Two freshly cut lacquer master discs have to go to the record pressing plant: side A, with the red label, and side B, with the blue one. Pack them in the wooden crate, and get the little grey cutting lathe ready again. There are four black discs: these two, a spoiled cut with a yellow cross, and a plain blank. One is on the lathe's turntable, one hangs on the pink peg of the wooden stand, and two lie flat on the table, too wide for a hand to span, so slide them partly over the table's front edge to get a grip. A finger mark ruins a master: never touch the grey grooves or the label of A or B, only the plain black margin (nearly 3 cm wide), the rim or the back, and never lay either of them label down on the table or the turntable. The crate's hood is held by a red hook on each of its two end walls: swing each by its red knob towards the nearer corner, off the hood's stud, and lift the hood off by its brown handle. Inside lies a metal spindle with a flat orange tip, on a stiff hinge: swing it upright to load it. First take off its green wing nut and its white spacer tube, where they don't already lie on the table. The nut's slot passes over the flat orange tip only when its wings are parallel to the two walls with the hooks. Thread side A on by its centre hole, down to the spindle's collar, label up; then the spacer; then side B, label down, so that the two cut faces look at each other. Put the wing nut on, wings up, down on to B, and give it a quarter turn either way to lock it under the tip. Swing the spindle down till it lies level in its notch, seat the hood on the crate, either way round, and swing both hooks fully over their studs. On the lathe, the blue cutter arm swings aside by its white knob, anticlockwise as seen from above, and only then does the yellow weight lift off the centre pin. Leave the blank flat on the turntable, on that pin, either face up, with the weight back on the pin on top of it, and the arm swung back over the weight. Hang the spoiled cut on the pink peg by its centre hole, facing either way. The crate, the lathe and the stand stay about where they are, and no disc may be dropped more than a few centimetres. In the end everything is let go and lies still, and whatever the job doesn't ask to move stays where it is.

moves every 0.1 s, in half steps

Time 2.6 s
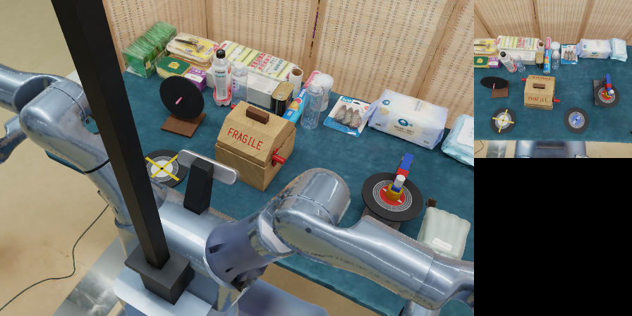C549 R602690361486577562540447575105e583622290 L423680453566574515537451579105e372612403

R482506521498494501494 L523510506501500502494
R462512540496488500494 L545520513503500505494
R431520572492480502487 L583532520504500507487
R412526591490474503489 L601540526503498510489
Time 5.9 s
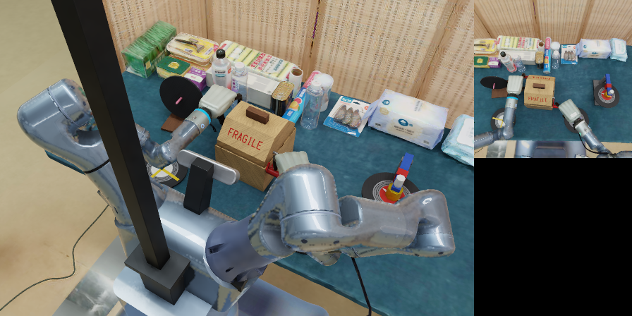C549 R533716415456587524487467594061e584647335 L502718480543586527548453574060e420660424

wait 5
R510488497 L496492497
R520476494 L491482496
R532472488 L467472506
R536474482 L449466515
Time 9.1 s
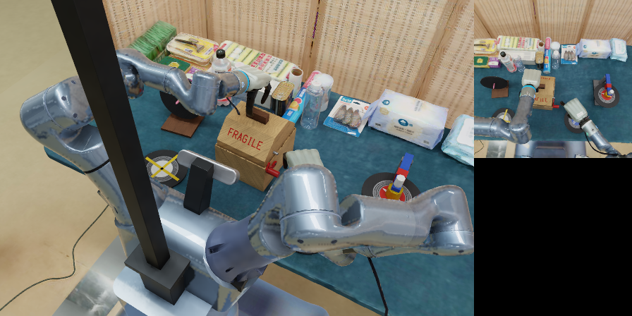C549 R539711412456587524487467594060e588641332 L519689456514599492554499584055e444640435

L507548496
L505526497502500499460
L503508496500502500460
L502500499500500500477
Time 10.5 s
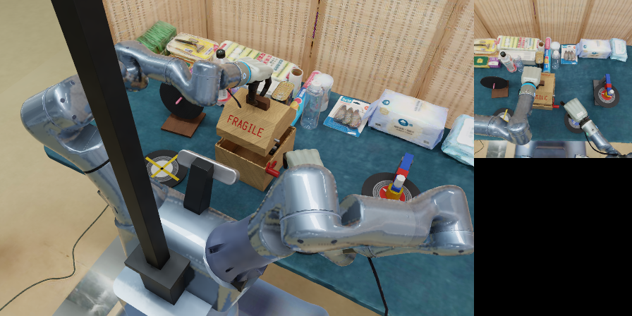C549 R539711412456587524487467594060e588641332 L519679455513599492553499585020e447634437

L451448519496492522490
L399476536492486545490
L373492541491480552490
L374492536492480549490
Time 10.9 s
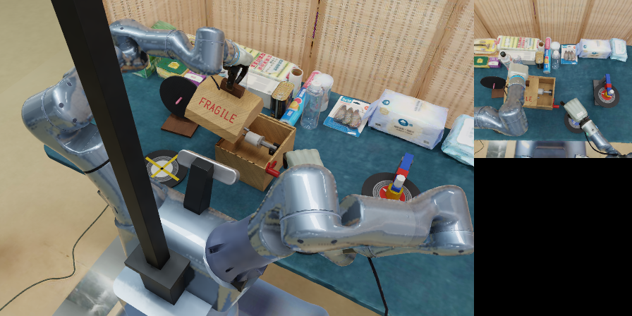C549 R539711412456587524487467594060e588641332 L502675461488599488545516588020e447624439

L374496531494480544490
L374500531496482540490
L369508530499482537490e459468508
L368512528501482533490e450470508
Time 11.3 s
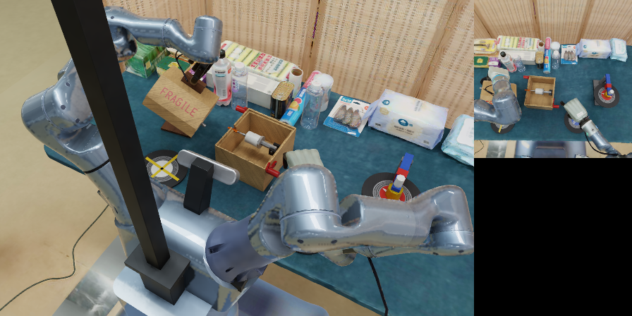C549 R539711412456587524487467594060e588641332 L473675468460589481523530592020e439618440

L368518528502486526490
L371522529505486518490
L372528535509486509490
L379534540513488502490e400496489
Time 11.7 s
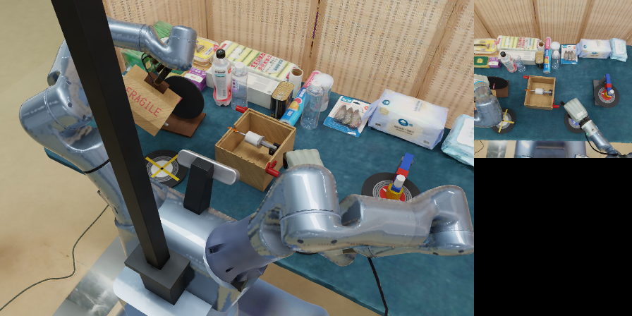C549 R539711412456587524487467594060e588641332 L450680473452586480512529595020e426618441

L385544553513488491490e387496478
L393550562513490482490
L406556576517490471490
L421560586517492464490
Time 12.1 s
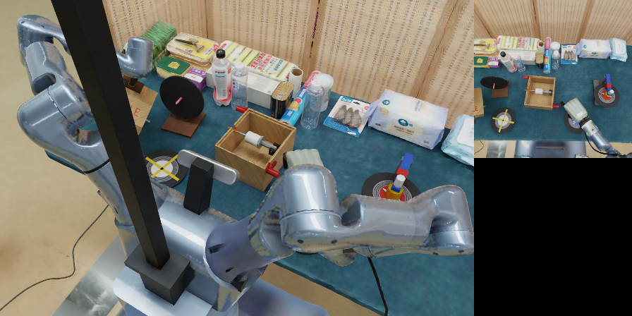C549 R539711412456587524487467594060e588641332 L429691485466593485506518598020e401619434

L438560598519494459490
L451560605519494454490
L469562606515498451490
L479564608514498450490
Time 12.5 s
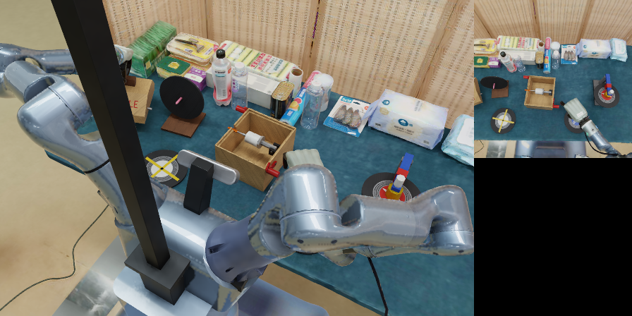C549 R539711412456587524487467594060e588641332 L416705510503600497503503600020e387630422

L494562571511500465490
L501566533504502482490e518552495
L510550511501504493490e517532502
L506532503
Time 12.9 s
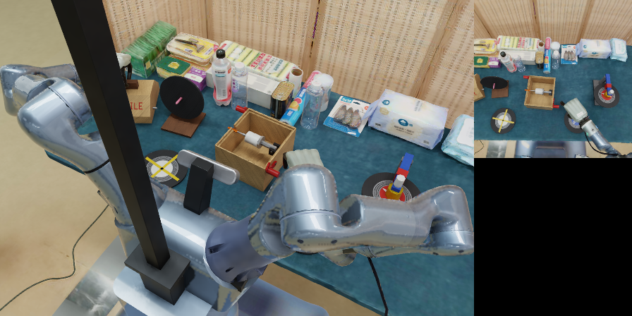C549 R539711412456587524487467594060e588641332 L415717517515599501503499600020e389639421

L508514503500502500533
L504504503500500500533
L503498501500500500521
L502500499500500500506
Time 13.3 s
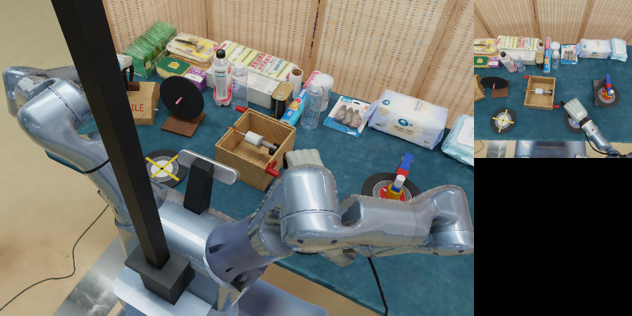C549 R539711412456587524487467594060e588640332 L415718517515599501504499600040e390640421

hold
hold
R520496494498502496500 L500488500
R540492490496502493500 L497478499
R580484481492506484500 L489454501
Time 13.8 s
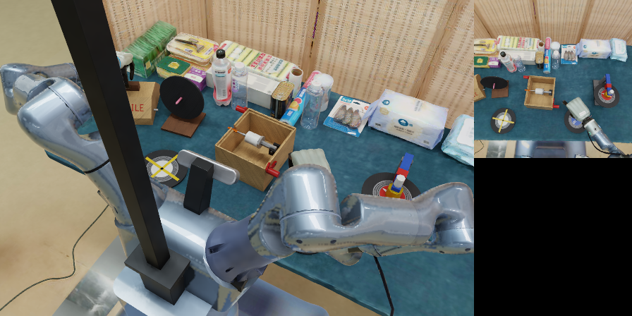C549 R545710411460589523487470594060e590636330 L416714517516599501504499600040e389638421

R611478471491508478500 L484440499
R629470471489508474492 L514440461494494480506
R631470470488508472492 L547450417488490459506
R632466477486510469493 L567466404481488456507
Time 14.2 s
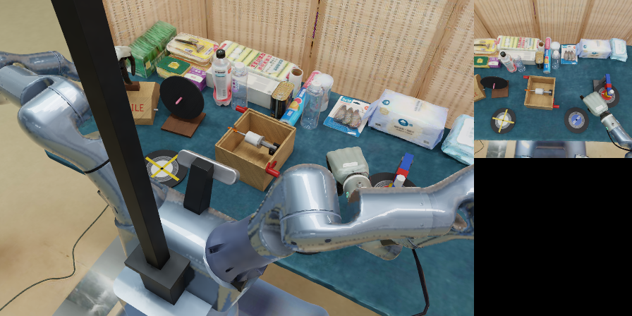C549 R570705405478596517488480597051e593618327 L423703506534594496500504600043e382628417

R631464479485510467500 L574476412479488459506e479456482
R629458487485512463500 L588490418478490462507e494468497
R630456491483514459500 L590502422476494467506
R608456500484514465500 L596512425472494467506
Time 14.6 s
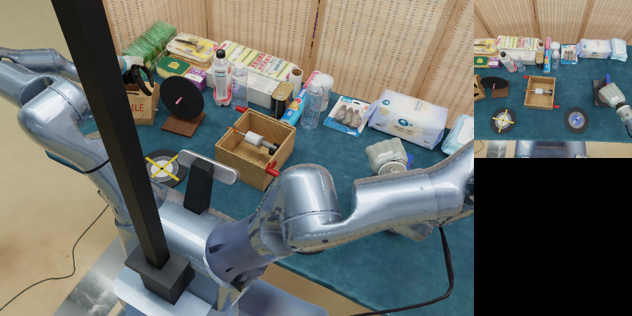C549 R596697403506600506493494600048e591602327 L442702490559579484497521598047e380624416

R591460507484512465500 L604514430472492467506
R547476505490506480500 L610520434470492468507
R512492501 L611526436468494469505
L612532442466492470500
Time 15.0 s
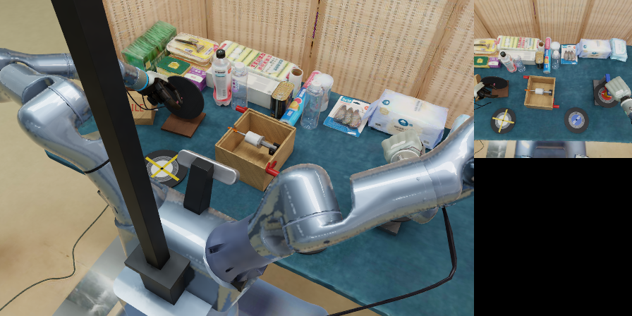C549 R605693404518598500497501600048e589596331 L465706477577558473499543590050e385630420

L609538446465492471500e544538533
L611544449462490470500e551538532
L613546453461490468500
L587538464469492475500
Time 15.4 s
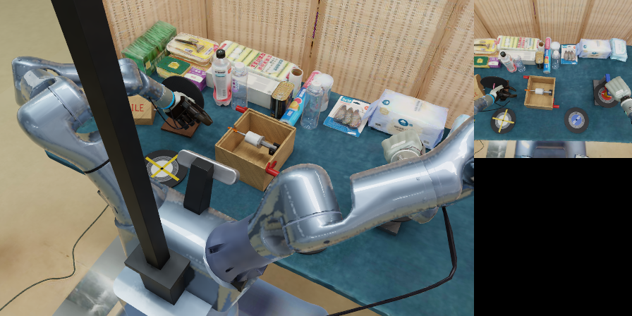C549 R605693404518598500497501600048e589596331 L486714467589533468504564576050e395638426

L561526475478494484500
L528512490488498495500
L511504494
hold
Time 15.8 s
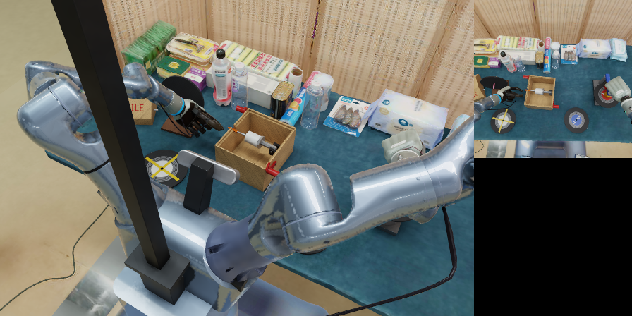C549 R605693404518598500497501600048e589596331 L492717465591526467506570571050e399642427

hold
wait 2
L514504493501500497500
L531506486
L535498480
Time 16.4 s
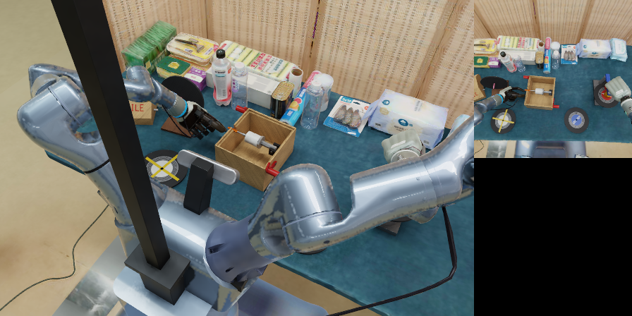C549 R605693404518598500497501600048e589596331 L495717464591525467506570571050e400644427

L528486485
L517460493
L511438494
L516422492
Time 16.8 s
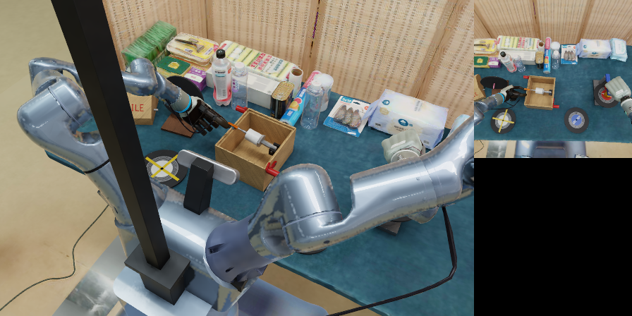C549 R605693404518598500497501600048e589596331 L498709461591526467506570571051e401640429

L523418488
L534420482
L541426479
L547430473
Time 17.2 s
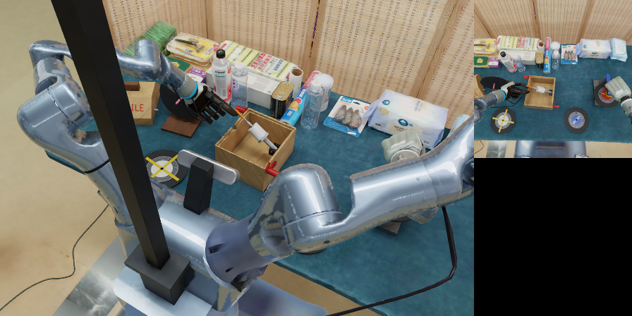C549 R605693404518598500497501600048e589596331 L505694458591526467506570571051e404632433

L548432471
L552438466
L556444464
L563452461
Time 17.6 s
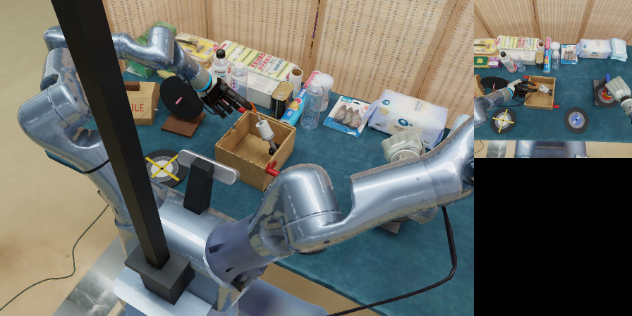C549 R605693404518598500497501600048e589596331 L515683451591526467506570571051e414627438

L566458459
L561470462
L552480466
L541488474
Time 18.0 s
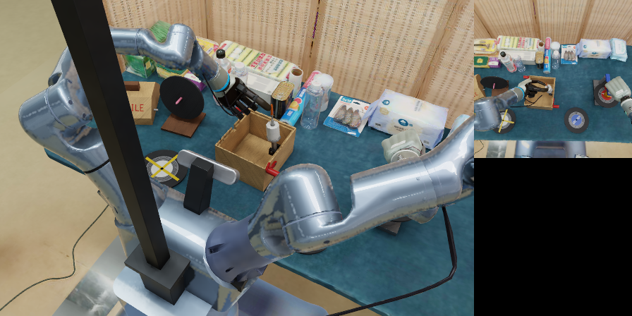C549 R605693404518598500497501600048e589596331 L526678444591525467506570571051e425625440

L535492480
L520496490
L507498496
hold
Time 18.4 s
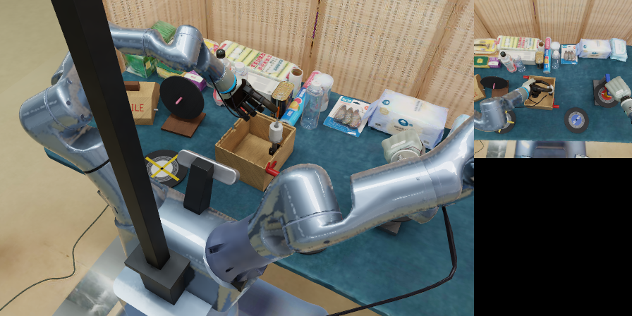C549 R605693404518598500497501600048e589596331 L529677442591526467507570572051e429624441

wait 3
L494496505
L485492510
L472472515
L464456514
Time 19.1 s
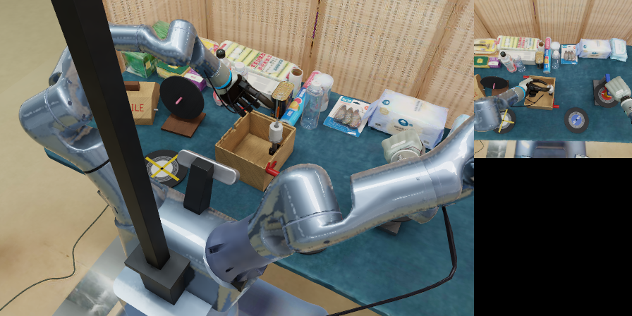C549 R605693404518598500497501600048e589596331 L525674444591525466508569572051e426623441

L477464516522514502500
L492480515543530505500
L501498515550538506500
L500510518550538506500
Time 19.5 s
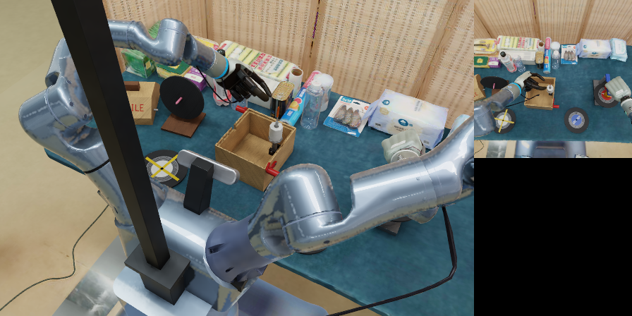C549 R605693404518598500497501600048e589596331 L524670447581539456524547585051e422620440

L498530519550538506500
L501544520550538506500
L501568515550540506500
L503580514550540506500
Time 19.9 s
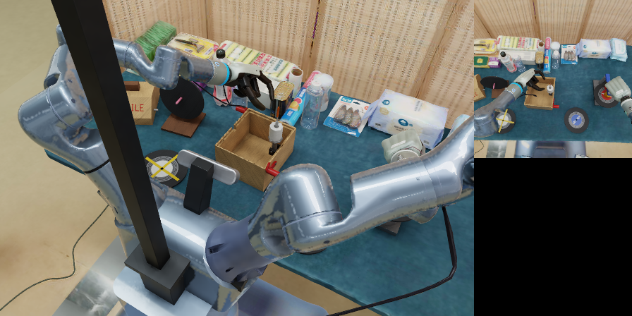C549 R605693404518598500497501600048e589596331 L525681451566559454548515587051e418627439

L501576511540532504500
L502562508530524502500
L500536504516512501500
L498512501
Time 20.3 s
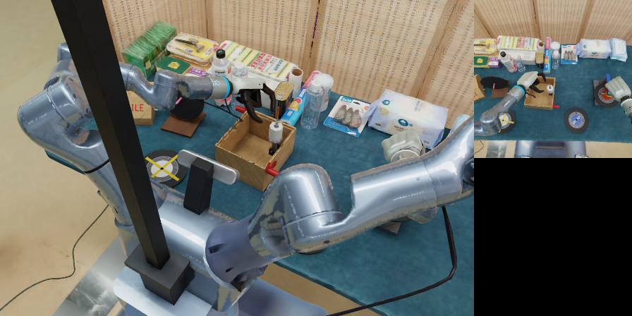C549 R605693404518598500497501600048e589596331 L525691452559568456560500580051e415636436

Le502492504
Le502490504
hold
hold
